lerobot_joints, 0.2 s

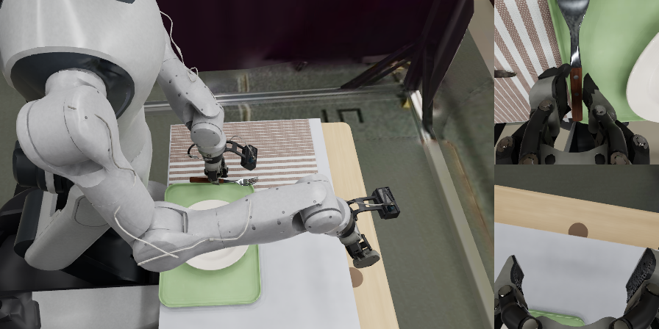R joints -61 -75 80 -82 -75 -1 66, 554 -251 195, 55 8 -83, 16 -99 1, 121. L joints 74 -77 -30 -91 67 50 -74, 215 39 55, 5 0 -100, -13 -99 -1, 12. Camera 244 -753 1202, 5 59 -81, 100 -6 1
{"right_j1.pos": -61.0, "right_j2.pos": -75.5, "right_j3.pos": 80.1, "right_j4.pos": -81.8, "right_j5.pos": -74.8, "right_j6.pos": -1.2, "right_j7.pos": 65.5, "right_grip.pos": 100, "left_j1.pos": 73.6, "left_j2.pos": -76.7, "left_j3.pos": -29.5, "left_j4.pos": -91.3, "left_j5.pos": 66.6, "left_j6.pos": 49.7, "left_j7.pos": -74.3, "left_grip.pos": 10}

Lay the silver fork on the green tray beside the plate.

{"right_j1.pos": -61.0, "right_j2.pos": -75.5, "right_j3.pos": 80.1, "right_j4.pos": -81.8, "right_j5.pos": -74.8, "right_j6.pos": -1.2, "right_j7.pos": 65.5, "right_grip.pos": 100, "left_j1.pos": 79.4, "left_j2.pos": -79.7, "left_j3.pos": -31.1, "left_j4.pos": -92.2, "left_j5.pos": 71.5, "left_j6.pos": 54.5, "left_j7.pos": -73.4, "left_grip.pos": 0}
